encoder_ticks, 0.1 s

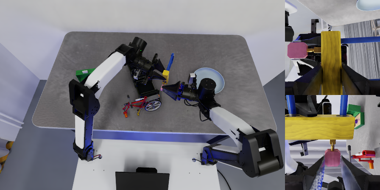R joints 17 74 33 34 -59 78, 277 -70 222, 27 96 -8, 3 -9 -100, 21. L joints -30 118 111 -54 63 -116, 326 -71 253, -28 -88 -40, 94 -33 7, 26. Camera -87 15 852, 46 2 -89, 3 -100 -1
2240,2893,2421,2431,1380,2938,21,1705,3387,3314,1430,2763,725,26

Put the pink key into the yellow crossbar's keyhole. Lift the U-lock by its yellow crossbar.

2233,2901,2428,2431,1368,2933,0,1705,3387,3314,1431,2763,725,0
